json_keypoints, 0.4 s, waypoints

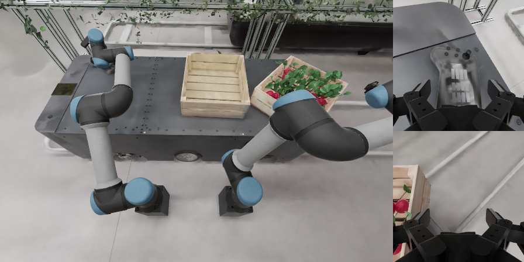R 405 -884 236, 39 -39 -84, -70 -71 1, 85. L 885 676 75, 42 43 -80, 87 -44 22, 85. Camera -151 9 832, 51 -2 -86, 0 -100 2
{"right": {"points": [358.0, -837.8, 336.0, 441.3, -846.7, 235.3, 368.0, -921.5, 235.8]}, "left": {"points": [834.2, 624.0, 170.7, 930.6, 652.6, 86.7, 839.5, 699.2, 63.7]}}

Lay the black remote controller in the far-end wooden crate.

{"right": {"points": [358.2, -837.9, 335.9, 441.3, -846.8, 235.1, 367.9, -921.6, 235.6]}, "left": {"points": [833.5, 623.9, 131.1, 929.8, 652.4, 47.1, 838.7, 699.1, 24.1]}}
